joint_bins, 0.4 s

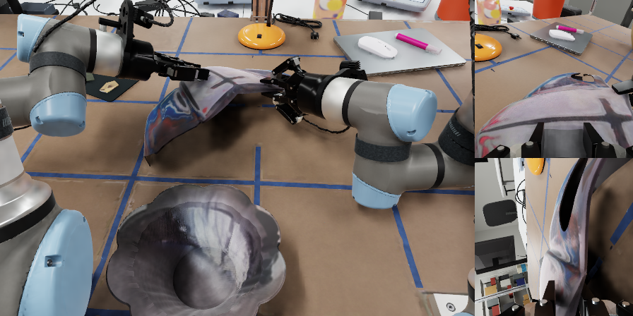R joints 99 -45 134 -245 -57 84, 507 -14 87, 67 66 -34, -33 -15 -93, 22. L joints -76 -118 -136 9 29 46, 532 131 102, 43 -79 -43, -80 -56 23, 39. Camera -68 11 481, 68 5 -73, 6 -100 -1

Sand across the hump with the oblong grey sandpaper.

128 128 129 129 128 127 1 143 125 117 132 109 146 0
